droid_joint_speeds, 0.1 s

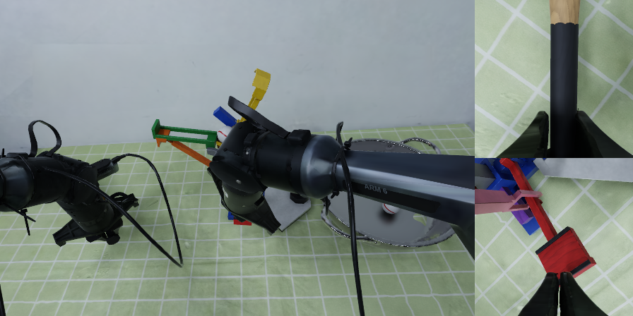R joints 53 114 -90 -16 57 106, 319 32 115, 33 7 -94, -68 -68 -29, 0. L joints -5 98 -51 13 35 -51, 328 301 49, 21 15 -97, 57 -82 0, 15. Camera 13 14 547, 71 4 -70, 0 -100 -7

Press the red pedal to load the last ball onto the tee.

[-0.02, 0.12, -0.16, 0.01, 0.05, -0.05, 1.00, 0.02, 0.10, -0.01, 0.02, -0.09, -0.01, 1.00]
